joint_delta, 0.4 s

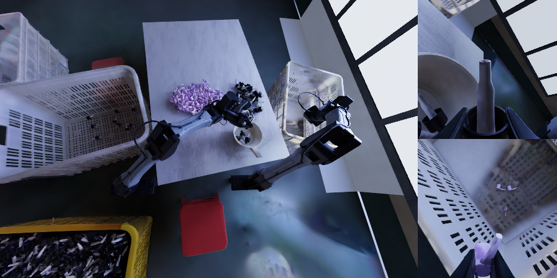R joints -47 125 100 -36 -6 5, 375 -693 82, 40 -29 -87, -75 -65 -13, 14. L joints -52 148 125 -5 52 -39, 290 -286 142, -30 -91 -29, -54 -9 84, 29. Camera 31 -11 745, 29 -10 -95, -3 -100 9

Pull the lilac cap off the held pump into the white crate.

R495548553466545506486 L503514513505508509471
